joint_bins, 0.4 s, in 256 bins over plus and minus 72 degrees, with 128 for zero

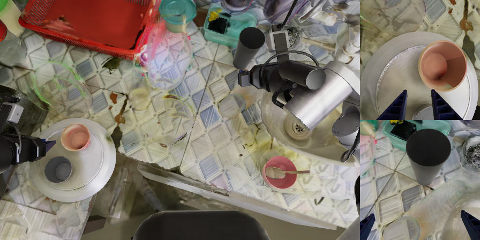R joints -54 -66 23 -114 -59 82 -51, 510 -241 186, 66 11 -75, 17 -99 1, 103. L joints 5 65 29 -126 83 87 76, 330 338 120, 42 -28 -86, -21 -95 21, 31. Camera 156 6 859, 30 -3 -95, -2 -100 3

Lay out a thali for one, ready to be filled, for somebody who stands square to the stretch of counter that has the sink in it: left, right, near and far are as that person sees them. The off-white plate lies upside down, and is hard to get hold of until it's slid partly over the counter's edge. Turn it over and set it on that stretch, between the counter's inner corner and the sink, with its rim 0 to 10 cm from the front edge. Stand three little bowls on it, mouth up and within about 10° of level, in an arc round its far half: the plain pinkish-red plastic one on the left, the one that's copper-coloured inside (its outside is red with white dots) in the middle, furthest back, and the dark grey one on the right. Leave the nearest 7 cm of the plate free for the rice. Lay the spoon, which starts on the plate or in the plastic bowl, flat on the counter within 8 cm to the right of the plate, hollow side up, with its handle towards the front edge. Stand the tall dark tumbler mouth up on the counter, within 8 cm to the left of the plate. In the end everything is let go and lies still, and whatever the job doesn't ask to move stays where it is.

115 142 136 163 133 119 110 255 120 124 106 134 114 118 128 73
